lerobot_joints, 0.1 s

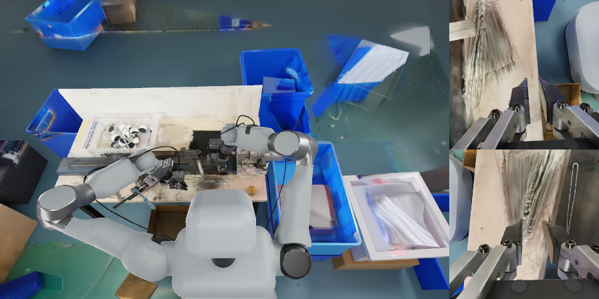R joints -125 -82 71 79 76 -21 -48, 491 44 110, -6 23 -97, 99 17 -2, 25. L joints -67 -26 115 -108 -51 15 52, 390 202 123, 0 -44 -90, -100 0 0, 12. Camera -157 -23 1263, 56 2 -83, 0 -100 -3
{"right_j1.pos": -125.0, "right_j2.pos": -82.2, "right_j3.pos": 71.1, "right_j4.pos": 78.6, "right_j5.pos": 76.5, "right_j6.pos": -21.3, "right_j7.pos": -48.0, "right_grip.pos": 25, "left_j1.pos": -66.6, "left_j2.pos": -26.5, "left_j3.pos": 114.9, "left_j4.pos": -108.3, "left_j5.pos": -50.5, "left_j6.pos": 15.5, "left_j7.pos": 52.1, "left_grip.pos": 12}

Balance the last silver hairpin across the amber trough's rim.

{"right_j1.pos": -129.4, "right_j2.pos": -86.7, "right_j3.pos": 75.4, "right_j4.pos": 67.9, "right_j5.pos": 71.9, "right_j6.pos": -23.6, "right_j7.pos": -54.2, "right_grip.pos": 27, "left_j1.pos": -66.6, "left_j2.pos": -26.5, "left_j3.pos": 114.9, "left_j4.pos": -108.3, "left_j5.pos": -50.5, "left_j6.pos": 15.5, "left_j7.pos": 52.1, "left_grip.pos": 11}
